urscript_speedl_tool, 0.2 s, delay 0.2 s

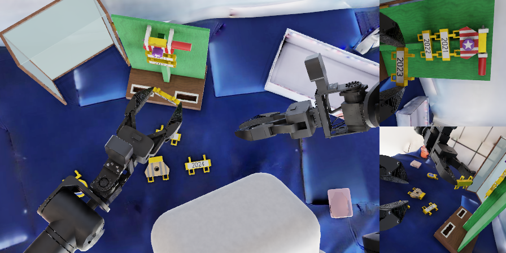R 120 954 174, -86 50 -8, 39 75 54, 32. L -54 953 252, 50 18 85, 86 0 -51, 68. Camera 1132, 0 98 19, 100 0 0

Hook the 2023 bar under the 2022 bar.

speedl(in_tool([-0.056, 0.096, -0.015, -0.64, -0.53, -0.98]), a=5) # right
rq_move(163) # right
speedl(in_tool([0.005, -0.047, 0.124, 0.36, -0.01, -0.04]), a=5) # left
rq_move(100) # left
